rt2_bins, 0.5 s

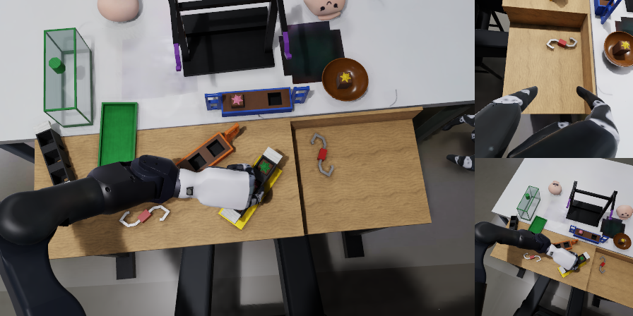R 423 -398 170, 7 60 -80, 99 3 11, 46, tips -3 90 170, -5 153 186, -15 93 120, -33 96 122, -55 97 120. L 384 -19 95, 41 -47 -78, -55 -81 20, 35, tips -1 107 159, -1 165 168, 8 104 106, 27 105 107, 46 109 109. Camera 223 20 1014, 23 -2 -97, -7 -100 0

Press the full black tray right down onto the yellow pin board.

0 128 128 128 128 128 128 104 128 128 128 128 128 128 128 128 128 128 128 128 128 128 128 129 127 119 127 128 128 255 128 128 128 128 128 128 128 128 128 128 128 128 128 128 128
